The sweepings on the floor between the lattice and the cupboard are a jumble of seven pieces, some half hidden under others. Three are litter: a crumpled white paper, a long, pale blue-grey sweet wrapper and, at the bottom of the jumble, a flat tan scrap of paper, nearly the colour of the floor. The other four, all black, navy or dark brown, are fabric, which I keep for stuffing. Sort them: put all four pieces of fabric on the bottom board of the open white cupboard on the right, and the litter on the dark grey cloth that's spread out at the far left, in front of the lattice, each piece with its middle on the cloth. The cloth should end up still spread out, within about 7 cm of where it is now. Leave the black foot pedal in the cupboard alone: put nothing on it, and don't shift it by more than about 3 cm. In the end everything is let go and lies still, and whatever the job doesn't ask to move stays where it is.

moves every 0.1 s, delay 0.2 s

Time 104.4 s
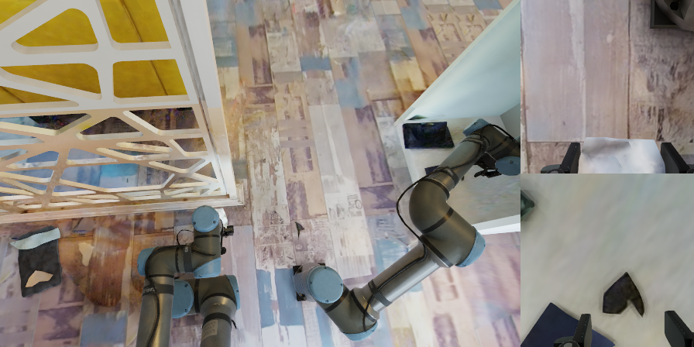C570 R743775359500600500577500437062 L465769283498600495401497488070

L459500515501476501490
L450500514501472501490
L444500511500469500490
L440501506500468501490
L439500501500468501490
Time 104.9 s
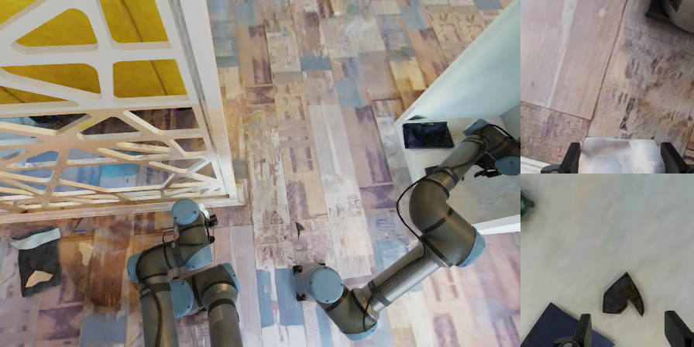C570 R743775359500600500577500437062 L446768288499600495412497452070

L440500496500469501490
L445500492501470501490
L451500489500473501490
L459500488500477501490
L469500488500483500490
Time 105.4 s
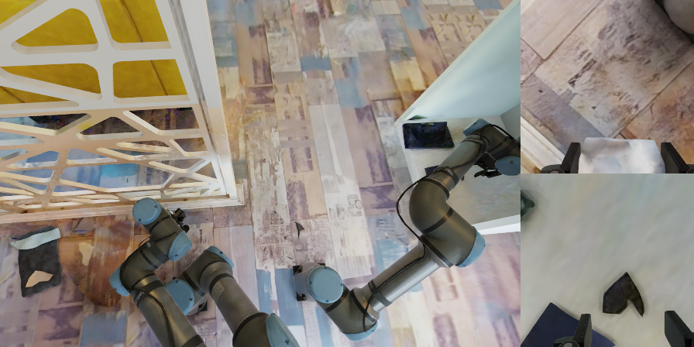C570 R743775359500600500577500437062 L423769287500600495441496420070

L481500492500489500490
L492500497500495500490
hold
hold
hold
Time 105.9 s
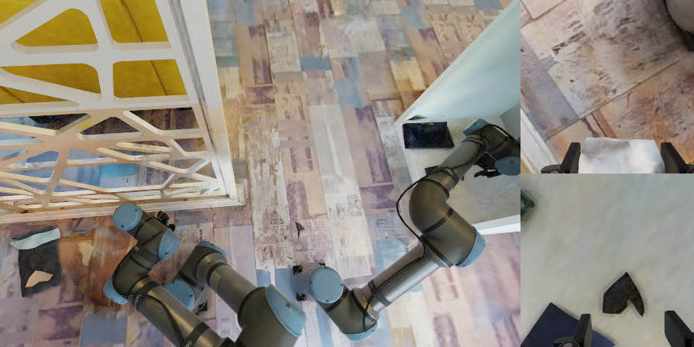C570 R743775359500600500577500437062 L412769283501600495459496409070

hold
L496498501
L485495504501497500490
L469490509501493500490
L452487514501489500490
L436486517500487500490
L420488516501484500490
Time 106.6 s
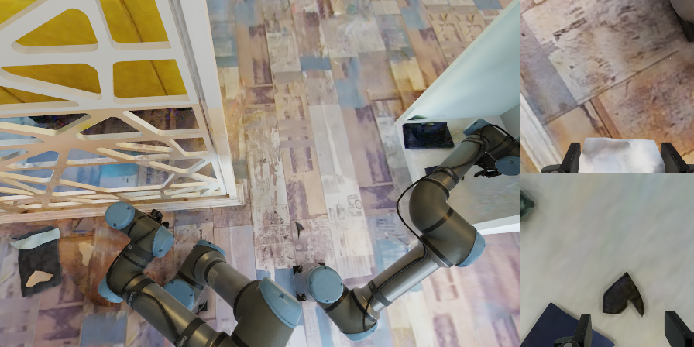C570 R743775359500600500577500437062 L405766285501600496463496407070

L405492513501482501490
L393499508501480501490
L385508501501480501490
L381517491501479500490
L380526482502479500490
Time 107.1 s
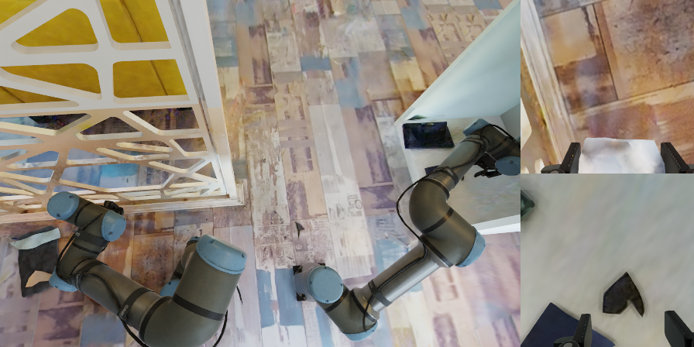C570 R743775359500600500577500437062 L360763290500600497492497400070

L384535473501480500490
L392542466501481500490
L404545461501483500490
L418545460501484500490
L435541464501487501490
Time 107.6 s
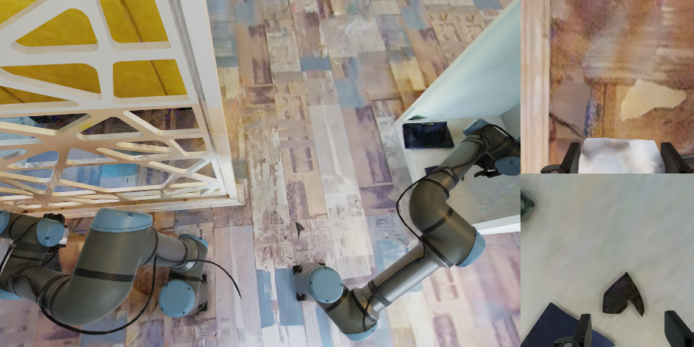C570 R743775359500600500577500437062 L314776279501600499520499402070

L453533471501490501490
L472521481501494500490
L488510491
L497503498
hold
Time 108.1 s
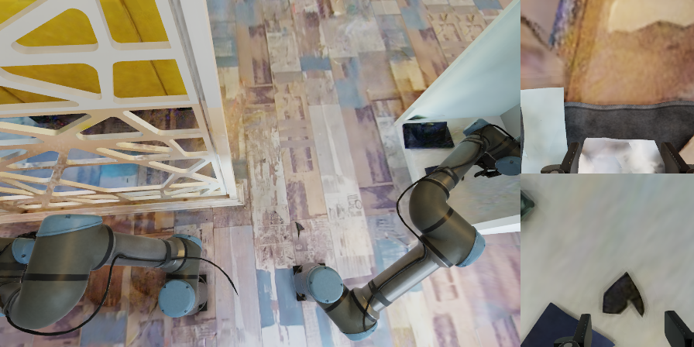C570 R743775359500600500577500437062 L290791265500600500536500407070

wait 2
L500506500
L500512500
L500517500
L501516500
L501513500
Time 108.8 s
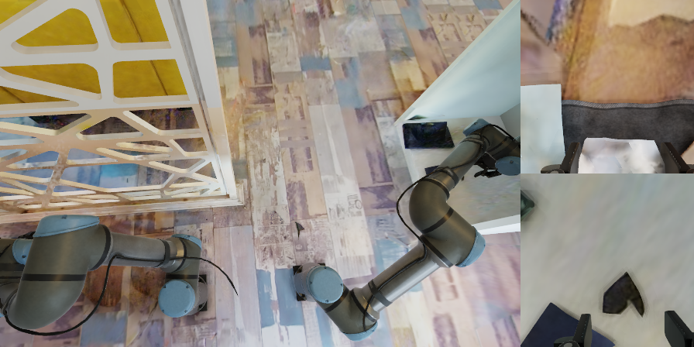C570 R743775359500600500577500437062 L289794265500600500536500407070

L501507500
L500503500
L500501500500500500518
L500501500500500500518
L500500500500500500518
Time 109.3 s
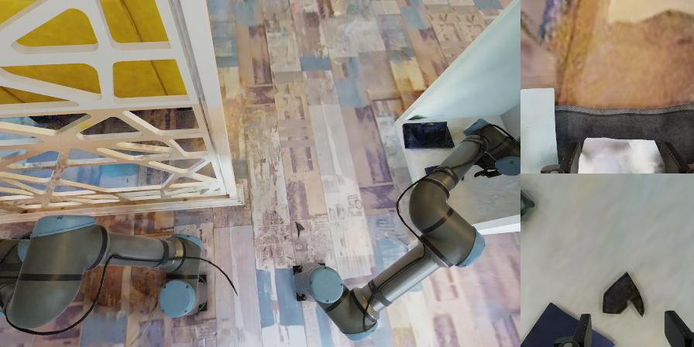C570 R743775359500600500577500437062 L290798265500600500536500407070

L500500500500500500513
hold
hold
hold
hold
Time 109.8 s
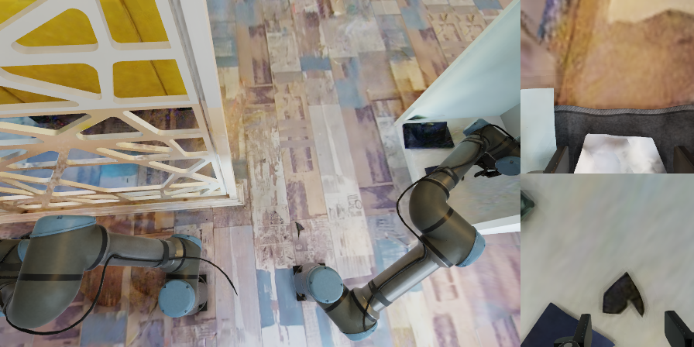C570 R743775359500600500577500437062 L290798265500600500536500407087

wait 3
L500494500
L500488500
L500482500
L499481500
L499481500
L499481500
L499481500
L499486500
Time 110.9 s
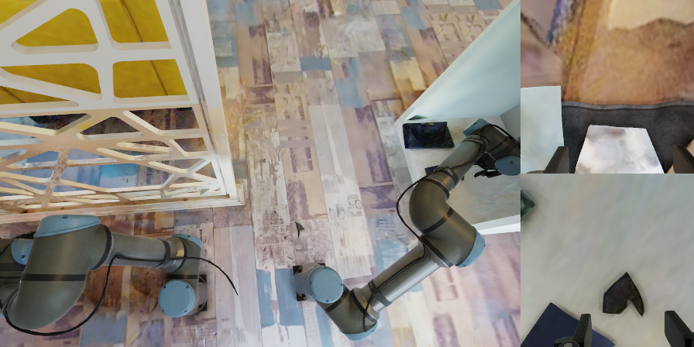C570 R743775359500600500577500437062 L290791265501600500536500407087

L498492500
L499497500
L499497500
L500498500
L500498500
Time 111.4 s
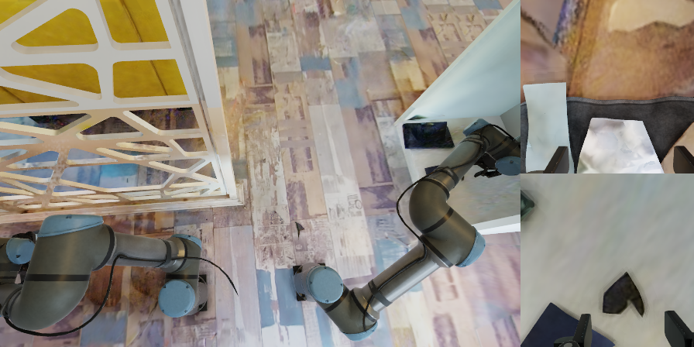C570 R743775359500600500577500437062 L290788265501600500536500407087

hold
L503482500
L511444501
L522410502
L524415502
L515453502
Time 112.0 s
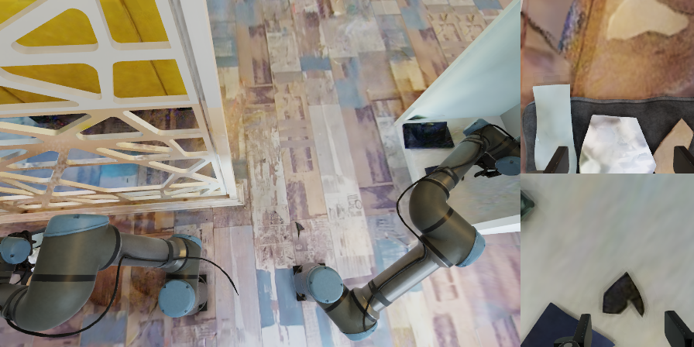C570 R743775359500600500577500437062 L293771265501600500536500407087

L504487501
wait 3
R497498501
R487492504
R473484508
R458476511
